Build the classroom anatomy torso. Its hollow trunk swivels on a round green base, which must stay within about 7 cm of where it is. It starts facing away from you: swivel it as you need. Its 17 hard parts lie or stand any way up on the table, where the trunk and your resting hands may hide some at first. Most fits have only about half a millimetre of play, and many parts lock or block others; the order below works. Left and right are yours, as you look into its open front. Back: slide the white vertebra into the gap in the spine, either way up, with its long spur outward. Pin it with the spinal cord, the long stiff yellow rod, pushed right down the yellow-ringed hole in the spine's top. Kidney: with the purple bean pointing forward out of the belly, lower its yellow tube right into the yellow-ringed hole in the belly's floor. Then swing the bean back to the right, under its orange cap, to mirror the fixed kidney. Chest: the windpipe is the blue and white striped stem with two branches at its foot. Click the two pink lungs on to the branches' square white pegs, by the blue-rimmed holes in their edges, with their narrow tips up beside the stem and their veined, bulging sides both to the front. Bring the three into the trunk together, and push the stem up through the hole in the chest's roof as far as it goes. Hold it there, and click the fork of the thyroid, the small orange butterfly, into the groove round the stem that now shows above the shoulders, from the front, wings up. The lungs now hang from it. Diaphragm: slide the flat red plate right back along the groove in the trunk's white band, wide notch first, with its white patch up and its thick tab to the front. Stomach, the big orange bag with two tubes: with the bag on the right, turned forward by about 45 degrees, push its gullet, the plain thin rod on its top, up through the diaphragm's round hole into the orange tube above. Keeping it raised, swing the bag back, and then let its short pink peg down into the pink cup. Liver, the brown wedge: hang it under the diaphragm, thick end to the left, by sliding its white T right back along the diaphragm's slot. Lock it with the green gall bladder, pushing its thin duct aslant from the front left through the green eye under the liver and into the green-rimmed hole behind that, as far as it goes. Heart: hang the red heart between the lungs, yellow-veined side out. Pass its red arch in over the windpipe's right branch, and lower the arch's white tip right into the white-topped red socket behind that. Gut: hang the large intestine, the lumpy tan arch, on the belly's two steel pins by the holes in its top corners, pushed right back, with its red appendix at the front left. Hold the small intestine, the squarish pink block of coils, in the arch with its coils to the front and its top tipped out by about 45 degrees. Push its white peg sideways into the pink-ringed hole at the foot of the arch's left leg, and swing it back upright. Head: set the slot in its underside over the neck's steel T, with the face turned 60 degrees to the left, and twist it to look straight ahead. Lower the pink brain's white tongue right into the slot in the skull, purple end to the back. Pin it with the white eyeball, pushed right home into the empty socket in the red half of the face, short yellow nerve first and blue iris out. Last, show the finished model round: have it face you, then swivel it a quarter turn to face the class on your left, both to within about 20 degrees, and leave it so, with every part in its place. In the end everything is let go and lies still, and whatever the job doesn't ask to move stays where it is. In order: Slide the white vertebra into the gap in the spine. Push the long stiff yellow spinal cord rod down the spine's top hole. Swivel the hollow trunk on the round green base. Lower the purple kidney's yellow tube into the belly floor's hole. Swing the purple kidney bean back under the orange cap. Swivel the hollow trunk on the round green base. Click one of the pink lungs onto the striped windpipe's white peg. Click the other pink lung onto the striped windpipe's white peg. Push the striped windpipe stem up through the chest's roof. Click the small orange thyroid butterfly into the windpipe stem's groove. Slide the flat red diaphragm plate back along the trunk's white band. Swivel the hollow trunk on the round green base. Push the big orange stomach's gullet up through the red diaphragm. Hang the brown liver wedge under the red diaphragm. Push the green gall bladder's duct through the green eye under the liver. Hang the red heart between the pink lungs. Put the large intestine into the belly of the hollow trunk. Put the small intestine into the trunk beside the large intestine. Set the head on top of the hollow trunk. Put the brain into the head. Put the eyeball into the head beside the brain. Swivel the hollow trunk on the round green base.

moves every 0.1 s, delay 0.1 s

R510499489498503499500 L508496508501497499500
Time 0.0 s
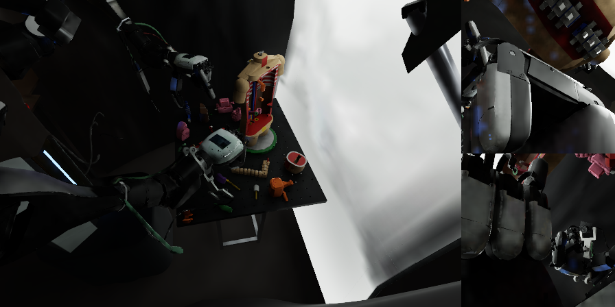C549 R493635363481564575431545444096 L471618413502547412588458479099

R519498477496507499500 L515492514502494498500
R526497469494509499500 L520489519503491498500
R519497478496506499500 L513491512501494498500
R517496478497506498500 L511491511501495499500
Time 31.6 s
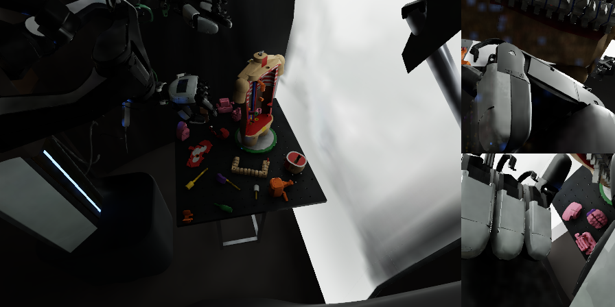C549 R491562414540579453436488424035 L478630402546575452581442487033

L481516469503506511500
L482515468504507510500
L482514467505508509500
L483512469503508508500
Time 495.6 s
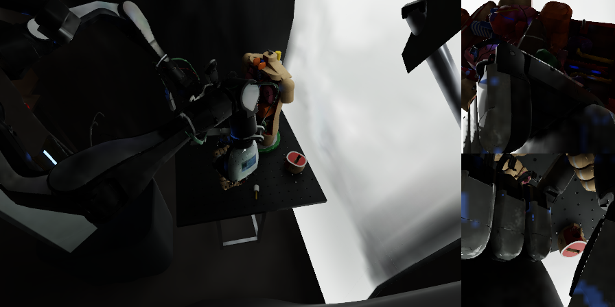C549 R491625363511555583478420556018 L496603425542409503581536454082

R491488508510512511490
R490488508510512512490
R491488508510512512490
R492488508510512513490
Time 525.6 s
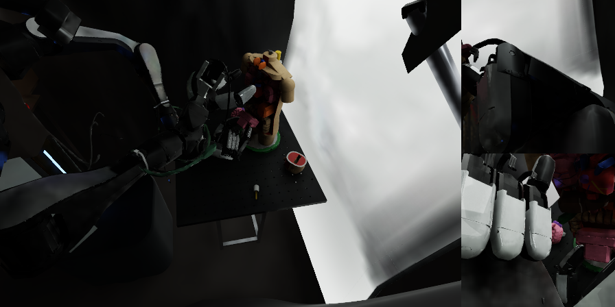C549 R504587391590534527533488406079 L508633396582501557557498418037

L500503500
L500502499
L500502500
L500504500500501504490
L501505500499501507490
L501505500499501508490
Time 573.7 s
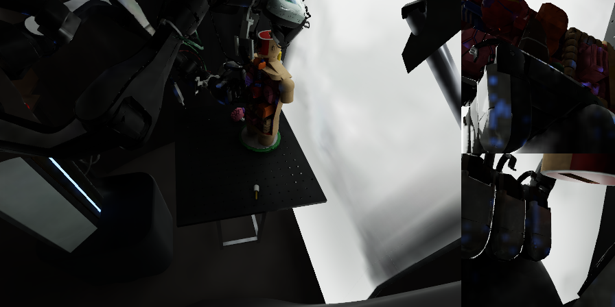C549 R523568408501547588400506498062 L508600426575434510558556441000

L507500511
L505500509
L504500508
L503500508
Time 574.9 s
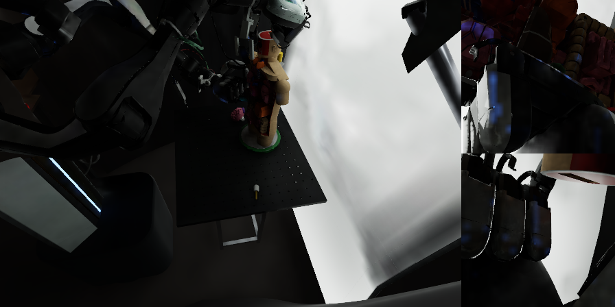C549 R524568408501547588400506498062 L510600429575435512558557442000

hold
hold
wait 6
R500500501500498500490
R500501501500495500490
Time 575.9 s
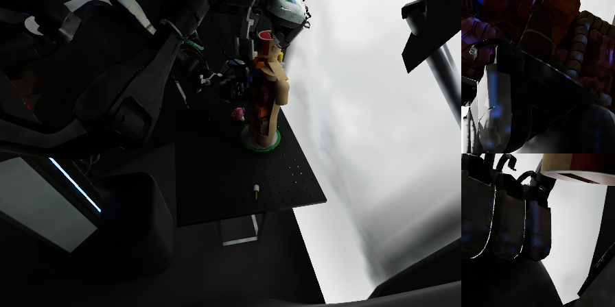C549 R524568408501547588400506498062 L510600430575435512559557442000

R500500500500493500490
R500500500501493500490
R500500500501493500490
R500500500500493500490
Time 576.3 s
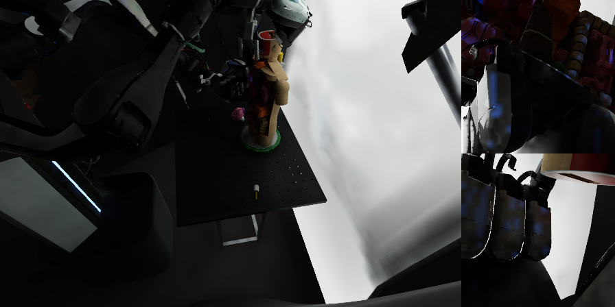C549 R524568408494547588401506490062 L510600430575435512559557442000

R500500500500493500490
R501500499500493500490
R501500499501493500490
R501500499501494500490
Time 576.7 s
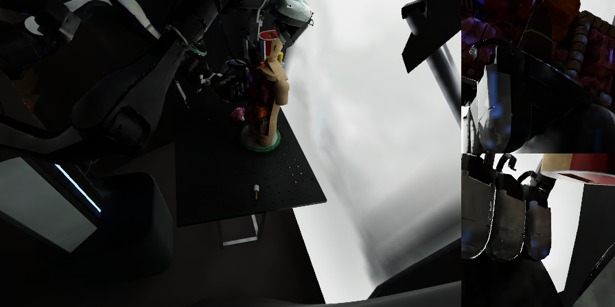C549 R524568408485547587402506480062 L510600430575435512559557442000

R501500499500494500490
R501500499500494500490
R501500499500496500490
hold
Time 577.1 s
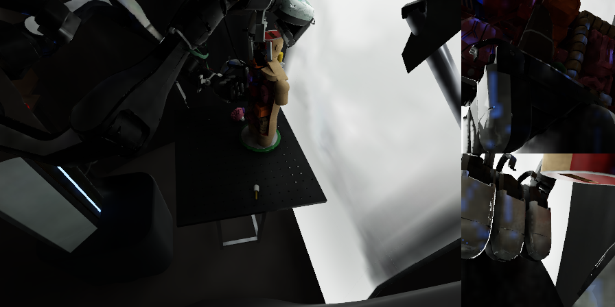C549 R524568408478547585404507472062 L510600430575435512559557442000

hold
hold
R500500500500500500532 L496500498
R500500500500500500532 L493501497
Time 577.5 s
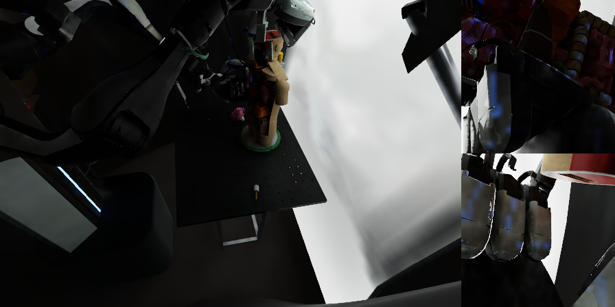C549 R524568408477547585404506471063 L510600430575435512559557442000

R501495497500500500524 L491501496
R502489494500500500515 L490502495
R502483492501500500509 L491502493
R502482493501500500507 L493502493
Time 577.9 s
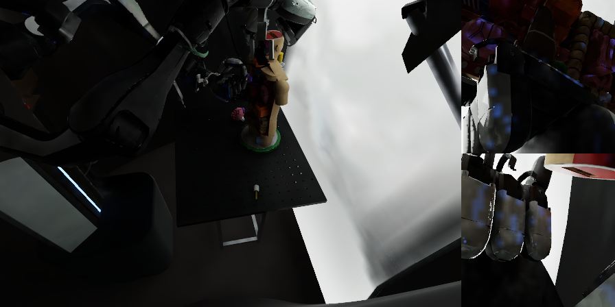C549 R524566406477548585405506471084 L508599430574434514560556443000

R502485494501500500505 L494502494
R502488496 L495502494
R501492498 L496502494
R500495500 L494502493
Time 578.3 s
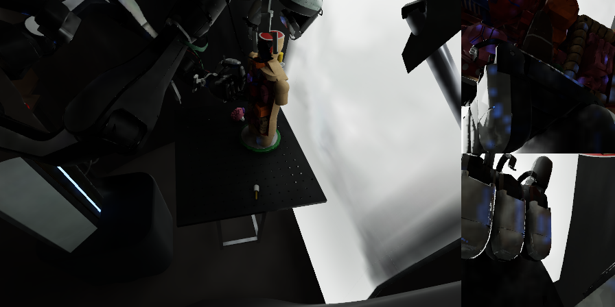C549 R525562402477547585404505471086 L506599430574435514560556443000

R500498501 L492503493
L493503493
L493502493
L492502493
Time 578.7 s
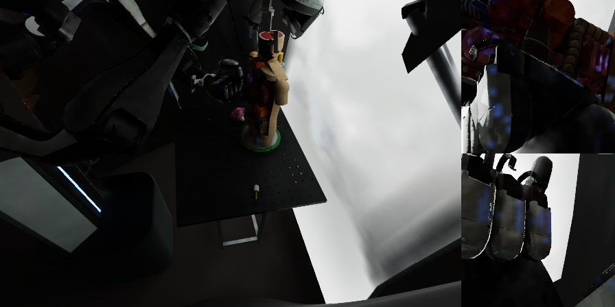C549 R525561402477547585404505472086 L504599429574435514560556443000

L493502493
L495502494
L497502495
L498502495
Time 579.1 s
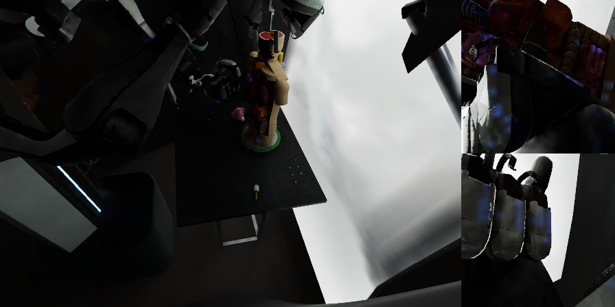C549 R525561402477547585404505472086 L503599428574435514560556442000

L498503495
L498503495
L499502496
L500501497
hold
R505491497503503506496 L494501499500497507540
R510482494505506513500 L488501500500494513540
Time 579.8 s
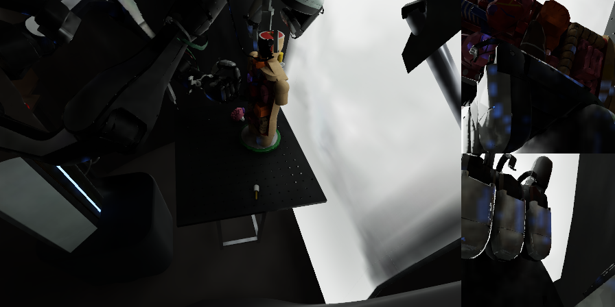C549 R525561402477546586404504472086 L502600428576436514559557443003

R506479495508507516500 L482503499499494517540
R499481498510506516500 L481505501499494518539
R490486501510504516500 L480511499499495519530
R487489502510503516500 L480514498498497519520
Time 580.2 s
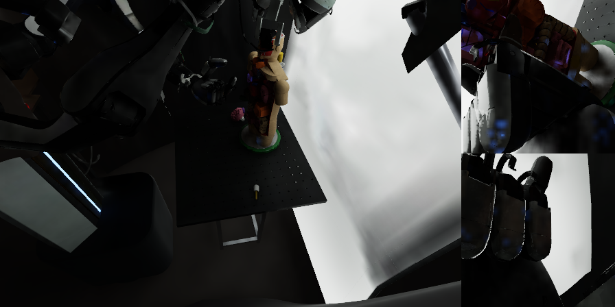C549 R526554401476531592403487479086 L496603427587454520549570447042

R485491501510503516500 L480517497497498519513
R485493500510503517500 L480518496498498518508
R483495500509503517500 L480520496497499518506
R483496500509503517500 L480521496494499519505
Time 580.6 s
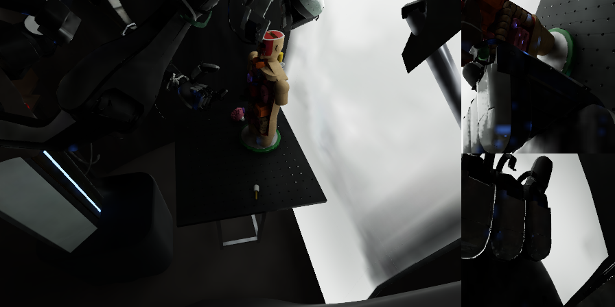C549 R519550403474512596407469479086 L488611425595478523531578446054

R483498498508503516500 L480521495495500518505
R482499499508503516500 L481521495495501517505
R481501499508504517500 L482521495495501517500
R481503498507504517500 L483521496493500517500
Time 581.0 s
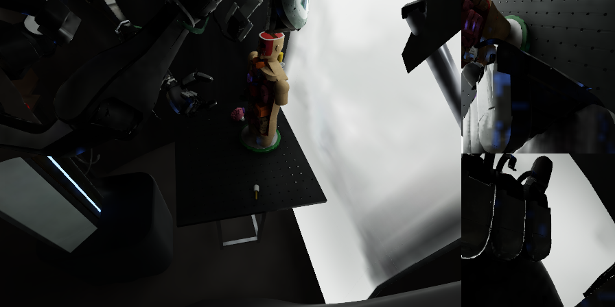C549 R512548404479494598416451479086 L481619423597504524511580441055

R482505497506504517500 L485520497492499517500
R483506497505504518500 L486520497491499518500
R483507497505505518500 L488519497491500516500
R483509498504505517500 L490518497490499516500
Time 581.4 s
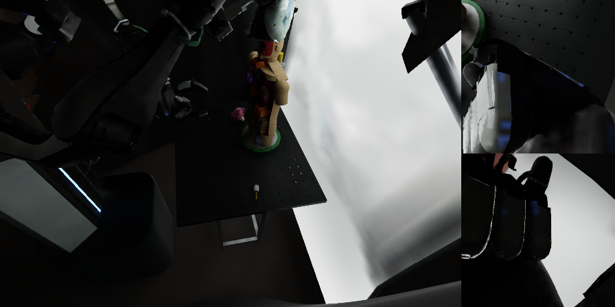C549 R505548404489480597428434478086 L474627420593529521493573432055

R484512497503505517500 L495517501489497515500
R485513497503506518500 L497515499488497514500
R487514497502507518500 L502515501488496514500
R488516498501507517500 L505514502487496513500
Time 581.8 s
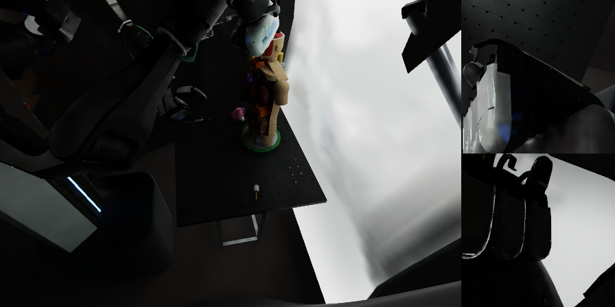C549 R500551404504473596445419479086 L472633419584551518482559421055

R490517499500507517500 L510512504487495511500
R492518499500507517500 L514512506486493511500
R496519500500507517500 L519510508486492509500
R499520502500507517500 L523510510486492508500
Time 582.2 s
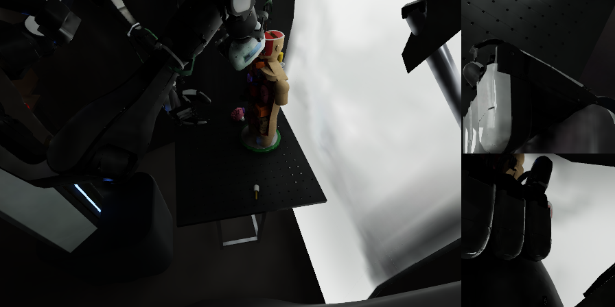C549 R497556404521474594464408483086 L476637421574566513481540410055

R507521506500508517500 L527509513486491506500
R514521510500508517500 L530509515486490505500
R512514507500505511500 L532509517487489503500
R504507503499502504500 L530508517489490502500
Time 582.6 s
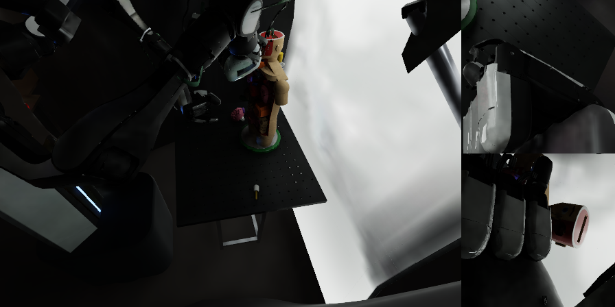C549 R500563406536480591483403485086 L486640426567573508491520402055

L524507514491492502500
L519505511493494500500
L515504509495495499500
L512504508496496500500
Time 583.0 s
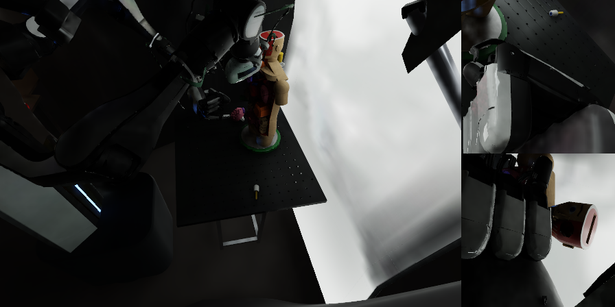C549 R501564406538481591485402486086 L495641431566575507501508400055

L510503507497497500500
L509502506498498500500
L507502505498498500500
L507501505498498500500
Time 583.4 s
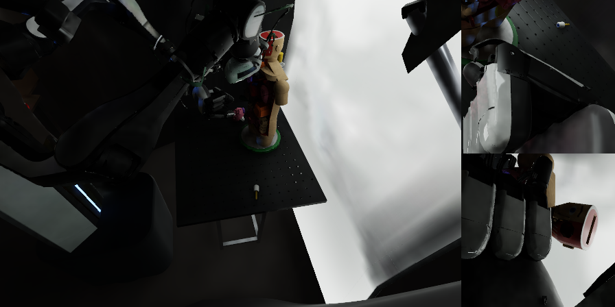C549 R500565406538481591485402486086 L499642434566575506505504400055

L507501505498498500500
L507501505498497499500
L505501503
L501502501
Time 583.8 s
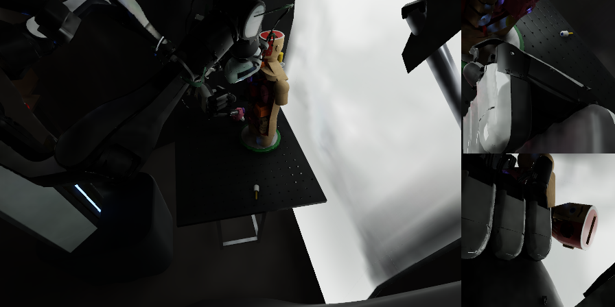C549 R500564406538481591485402486086 L501642435566575506508501400055

hold
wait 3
L506514501
L512528502
L509525501
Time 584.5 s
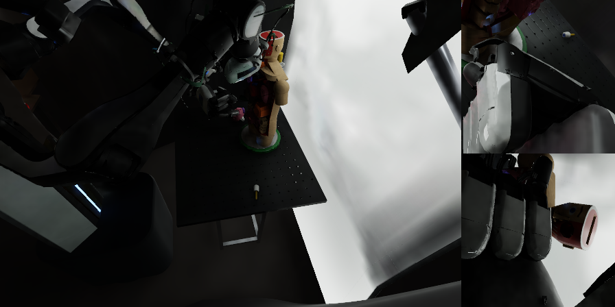C549 R500564406538481591485402486086 L502645436566574506508501400055

L506519497
L506515497
L505511500500500500471
L502506500500500501471
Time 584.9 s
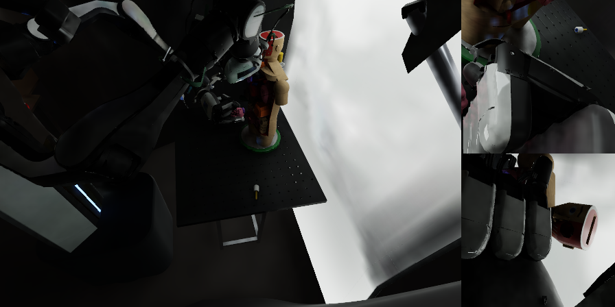C549 R500564406538481591485402486086 L505652436566575506508501400053

L500501499500501500481
L500500500500500500486
L500500499500500500486
L500500499500500500486
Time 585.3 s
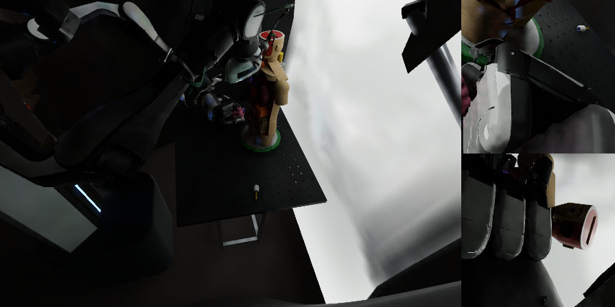C549 R500564406538481591485402486086 L505653436566575506508501400046

L501493500
L501487500
L497478500
L495470501
L493466502
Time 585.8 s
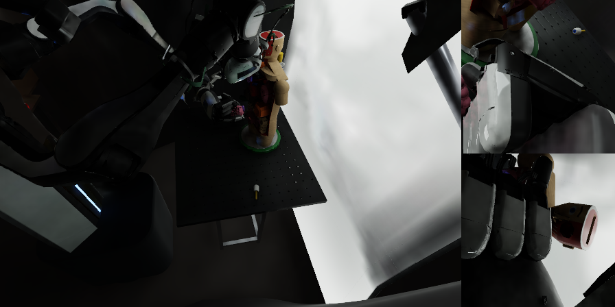C549 R500564406538481591485402486086 L505649435565575506508501400046

L493466503
L495478503
L498489503
L500497503
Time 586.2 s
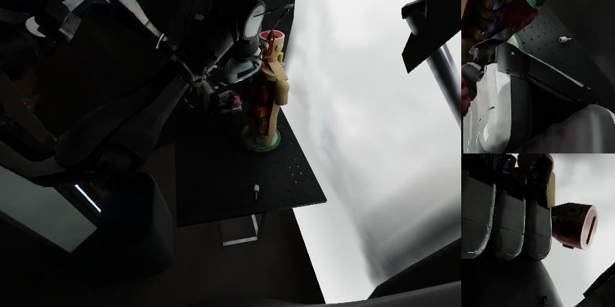C549 R500564406538481591485402486086 L503639436566575506508501400046

hold
hold
L505498503507502496490
L509498506514504493490
L512497509516504491490
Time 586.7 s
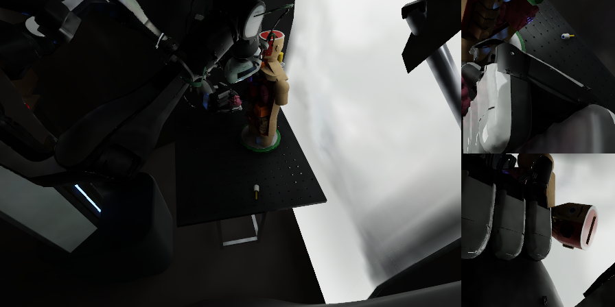C549 R500564406538481591485402486086 L503639436568573509506507400046

L513496511517503491490
L513495511517503491490
L514493510517503490490
L514492511516502490490
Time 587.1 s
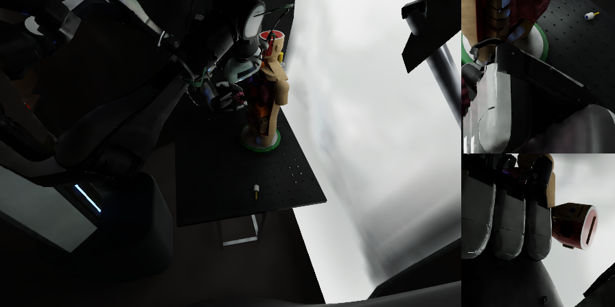C549 R500564406538481591485402486086 L508637440577560521503529404046

L514492511516502490490
L514491511516503490490
L515490512517503490490
L515488512517502489490
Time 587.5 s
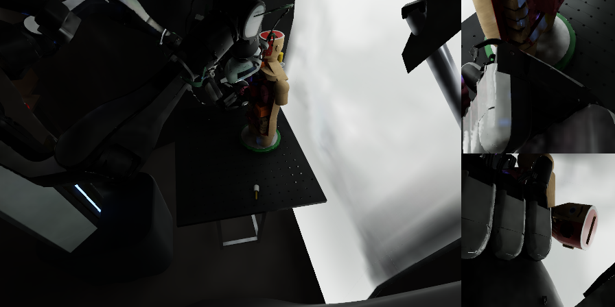C549 R500564406538481591485402486086 L513634444586543529504550413046

L515487512516502489490
L514486511516502490490
L514485511516502489490
L514484511516502489490
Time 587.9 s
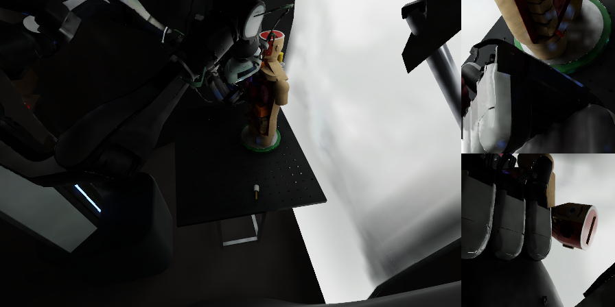C549 R500564406538481591485402486086 L518629448592523533510568427046

L514484512516502489490
L514482510516502489490
L513482510516501489490
L512481509516502488490
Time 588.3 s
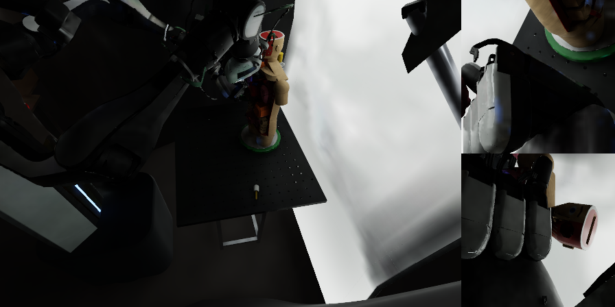C549 R500564406538481591485402486086 L523623452595501532518580443046

L512480509516502488490
L512480509515501489490
L511479508515501489490
L510478507516502489490
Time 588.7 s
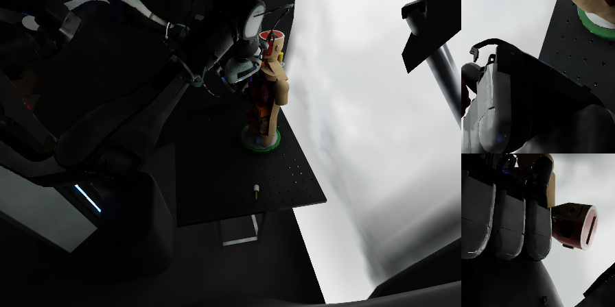C549 R500564406538481591485402486086 L527615455594480527530587461046

L510478507516502488490
L510477506516501488490
L509478506515501488490
L508477503516502488490
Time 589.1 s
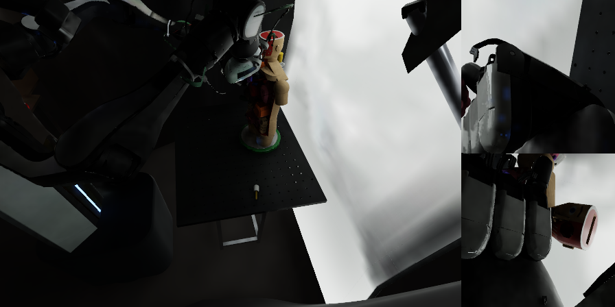C549 R500564406538481591485402486086 L531607457590460517543588480046

L508477505515501489490
L507476504516501488490
L506477504515501488490
L505478502515501489490
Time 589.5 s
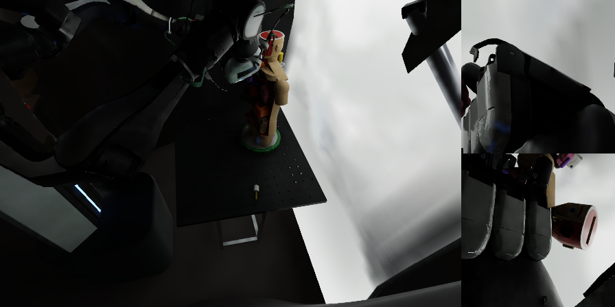C549 R500564406538481591485402486086 L533598458583444504556583498046

L504477501515501489490
L503477499517502488490
L503477500516502488490
L503478500515501489490
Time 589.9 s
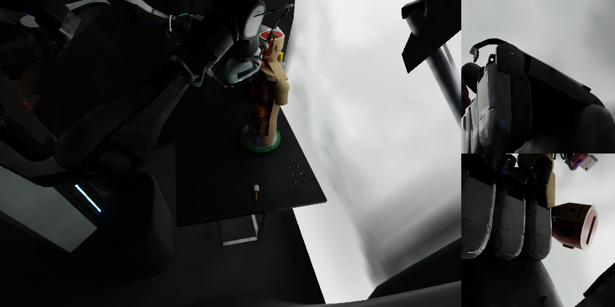C549 R500564406538481591485402486086 L535590458573433487568572513046

L502478500515501489490
L501479498516502489490
L501480498516501488490
L500480498515501488490
